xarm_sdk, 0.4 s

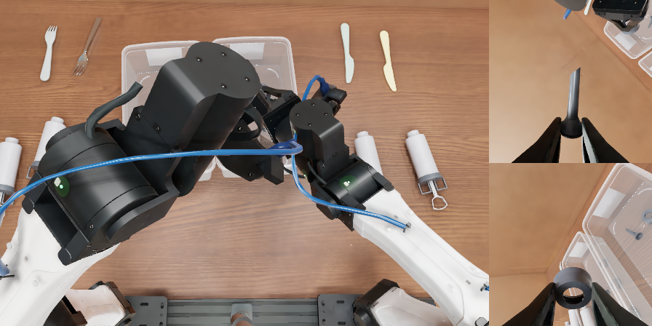R 358 -33 249, 82 38 -42, -26 -41 -88, 31. L 274 19 471, 78 -35 -51, -16 68 -72, 18. Camera 22 35 892, 32 -4 -95, -1 -100 4
right.set_servo_cartesian([358.2, -33.5, 249.0, -115.6, -13.7, -58.6])
right.set_gripper_position(283)
left.set_servo_cartesian([273.8, 19.0, 471.2, -125.6, 28.2, -133.1])
left.set_gripper_position(163)

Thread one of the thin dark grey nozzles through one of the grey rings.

right.set_servo_cartesian([331.0, -37.3, 291.9, -97.8, -25.4, -56.9])
right.set_gripper_position(218)
left.set_servo_cartesian([273.7, 18.8, 471.2, -125.7, 28.2, -133.2])
left.set_gripper_position(102)
